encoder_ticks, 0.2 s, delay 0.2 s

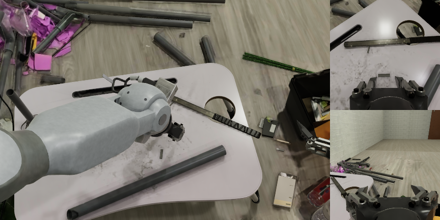R joints -67 81 59 107 0 -25 -43, 540 -347 129, 93 24 -26, 25 -97 1, 97. L joints 145 77 -81 -72 -124 34 -12, 600 -23 26, 27 -24 -93, -63 -77 1, 41. Camera 138 68 981, 48 -8 -87, -16 -99 0
1284,2964,2718,3263,2052,1762,1556,97,3693,2920,1128,1231,641,2434,1908,41

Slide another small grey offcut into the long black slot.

1284,2964,2718,3263,2052,1762,1556,97,3697,2949,1169,1263,628,2412,1935,42
